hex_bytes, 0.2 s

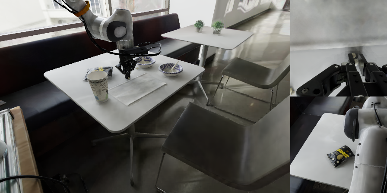R -108 425 815, 0 100 0, -77 0 -64, 15. Camera 442, -1 57 82, 100 1 0

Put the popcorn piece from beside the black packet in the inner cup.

828850610800800800FFE
